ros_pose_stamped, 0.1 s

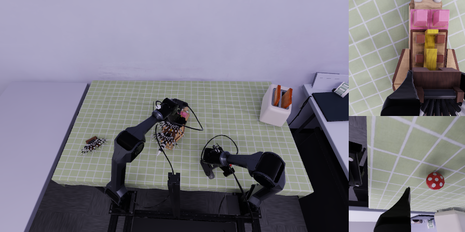R 181 -218 53, 21 -51 -83, 93 38 0, 90. L 390 52 111, 22 -9 -97, -42 -91 -1, 63. Camera -195 18 1016, 57 4 -82, 3 -100 -2
right_pose: {position: {x: 0.1813, y: -0.2179, z: 0.0533}, orientation: {x: 0.535, y: 0.794, z: -0.161, w: 0.241}}
right_gripper: {position: 0.0905}
left_pose: {position: {x: 0.3899, y: 0.0525, z: 0.1108}, orientation: {x: 0.969, y: -0.217, z: 0.118, w: 0.019}}
left_gripper: {position: 0.0629}

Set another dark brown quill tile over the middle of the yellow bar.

right_pose: {position: {x: 0.1811, y: -0.2179, z: 0.0535}, orientation: {x: 0.535, y: 0.793, z: -0.161, w: 0.241}}
right_gripper: {position: 0.0908}
left_pose: {position: {x: 0.3870, y: 0.0552, z: 0.1050}, orientation: {x: 0.970, y: -0.215, z: 0.112, w: 0.017}}
left_gripper: {position: 0.0222}
